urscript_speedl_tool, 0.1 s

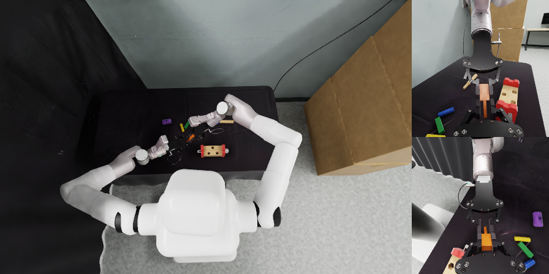R -63 1018 378, -67 67 -31, -43 -1 90, 19. L -91 1039 364, 89 17 43, 44 1 -90, 19. Camera 1189, 1 94 35, 100 -1 0

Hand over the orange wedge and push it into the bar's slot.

speedl(in_tool([0.000, 0.000, 0.000, 0.00, 0.00, 0.00]), a=5) # right
rq_move(255) # right
speedl(in_tool([0.005, 0.003, -0.127, 0.00, 0.00, 0.00]), a=5) # left
rq_move(182) # left
